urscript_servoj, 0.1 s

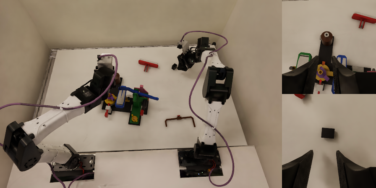R joints -7 133 108 -36 -38 -46, 542 -287 65, 45 57 -68, 77 -64 -3, 44. L joints -42 77 60 -12 -36 -17, 349 115 242, 92 -5 -38, -5 -100 -1, 26. Camera -169 -24 945, 51 -1 -86, -4 -100 -1
servoj([-0.1236, 2.3174, 1.8814, -0.6265, -0.6708, -0.8061]) # right
rq_move(120) # right
servoj([-0.7380, 1.3357, 1.0502, -0.2096, -0.6271, -0.2947]) # left
rq_move(173) # left

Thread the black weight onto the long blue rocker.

servoj([-0.1180, 2.3486, 1.9126, -0.6072, -0.6477, -0.7970]) # right
rq_move(119) # right
servoj([-0.7312, 1.3399, 1.0454, -0.2268, -0.6215, -0.2874]) # left
rq_move(172) # left
